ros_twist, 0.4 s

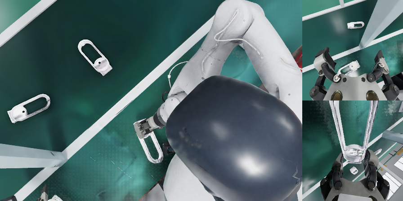R 263 40 89, 17 52 -84, 28 79 55, 62. L 355 452 260, 76 -30 -57, -35 -94 2, 121. Camera 153 111 1370, 13 -13 -98, -68 -73 0

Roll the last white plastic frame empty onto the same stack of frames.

right_twist: {linear: {x: 0.042, y: 0.083, z: 0.017}, angular: {x: 0.97, y: -0.21, z: 0.51}}
right_gripper: {position: 0.044}
left_twist: {linear: {x: 0.000, y: 0.000, z: 0.000}, angular: {x: 0.00, y: 0.00, z: 0.00}}
left_gripper: {position: 0.121}
